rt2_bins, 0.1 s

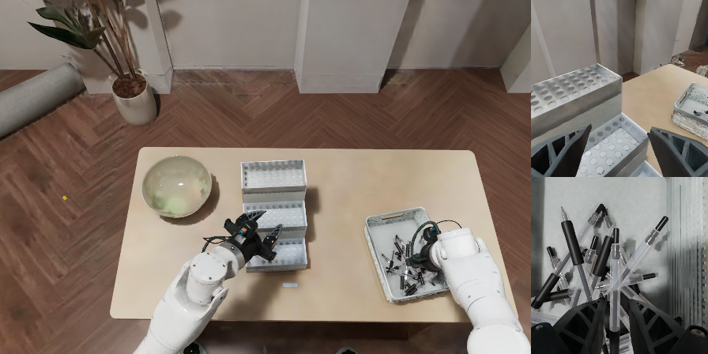R 517 -428 53, 23 6 -97, 25 -97 0, 19. L 522 20 279, 75 -52 -41, -57 -82 0, 50. Camera 68 8 1300, 50 2 -87, 6 -100 0

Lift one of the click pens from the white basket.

0 128 128 128 128 128 128 209 128 128 128 128 128 128 105
